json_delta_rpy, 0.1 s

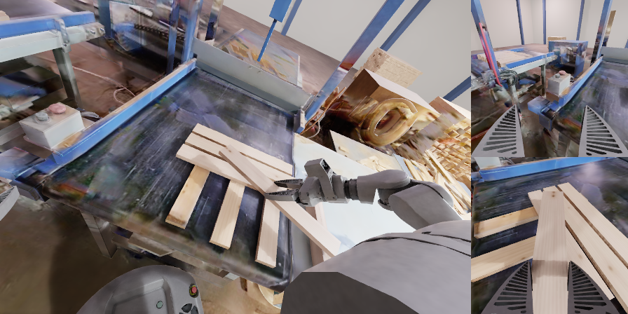R 300 -445 110, 53 32 -79, 50 -86 -1, 69. L 350 253 194, 93 -2 -38, -2 -100 0, 119. Base. Head -29 51. Camera 68 -4 613, 54 -48 -69, -35 -87 33

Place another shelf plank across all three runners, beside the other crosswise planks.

{"right": {"position": {"x": 9.0, "y": 11.9, "z": -0.2}, "rotation": {"roll": -0.2, "pitch": 0.0, "yaw": 2.5}, "grip": 0.23}}
